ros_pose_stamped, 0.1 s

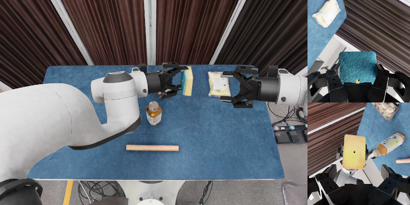R 504 -218 330, 20 91 -35, -52 -20 -83, 85. L 560 -97 284, 32 -93 -19, 56 2 83, 58. Camera 199 -8 883, 39 3 -92, 6 -100 -1
right_pose: {position: {x: 0.5039, y: -0.2183, z: 0.3300}, orientation: {x: -0.772, y: 0.282, z: 0.075, w: 0.564}}
right_gripper: {position: 0.0847}
left_pose: {position: {x: 0.5596, y: -0.0968, z: 0.2843}, orientation: {x: 0.695, y: 0.335, z: -0.071, w: 0.632}}
left_gripper: {position: 0.0584}

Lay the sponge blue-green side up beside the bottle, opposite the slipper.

right_pose: {position: {x: 0.5071, y: -0.2464, z: 0.3347}, orientation: {x: -0.822, y: 0.269, z: 0.058, w: 0.498}}
right_gripper: {position: 0.0845}
left_pose: {position: {x: 0.5585, y: -0.1038, z: 0.2668}, orientation: {x: 0.725, y: 0.324, z: -0.059, w: 0.605}}
left_gripper: {position: 0.0184}
